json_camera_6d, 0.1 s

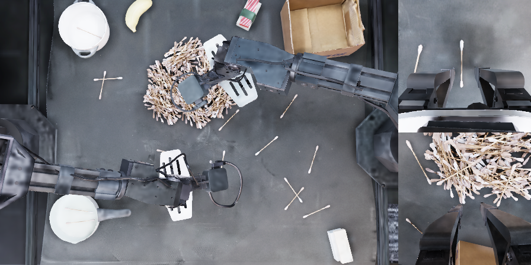R 73 -123 792, 1 4 100, -49 -87 5, 21. L -61 119 842, -1 5 100, 18 98 -4, 27. Camera 858, -1 -5 -100
{"right": {"position": [0.073, -0.123, 0.792], "rotation": [-0.873, 0.488, -0.010, -0.488, -0.872, 0.046], "gripper": 0.021}, "left": {"position": [-0.061, 0.119, 0.842], "rotation": [0.984, -0.178, 0.018, 0.178, 0.983, -0.045], "gripper": 0.027}}

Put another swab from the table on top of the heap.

{"right": {"position": [0.135, -0.064, 0.794], "rotation": [-0.740, 0.673, -0.010, -0.672, -0.739, 0.048], "gripper": 0.022}, "left": {"position": [-0.058, 0.117, 0.843], "rotation": [0.984, -0.176, 0.014, 0.177, 0.983, -0.045], "gripper": 0.028}}
